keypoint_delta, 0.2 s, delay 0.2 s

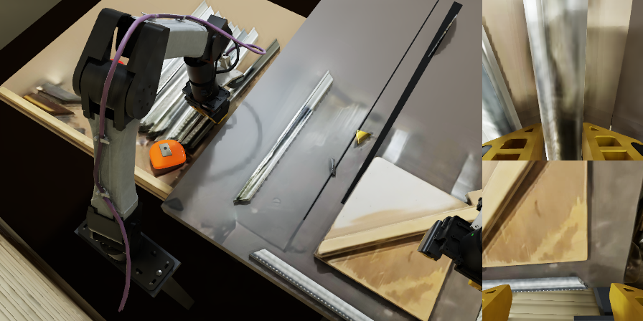R 331 668 126, 0 100 -1, 81 -1 -59, 65. L -74 832 503, 8 99 -10, 78 -12 -61, 22. Camera 817, -1 91 42, 100 1 0

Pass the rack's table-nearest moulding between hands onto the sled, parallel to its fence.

R500500500500501500500500500 L513414486467506531502497504
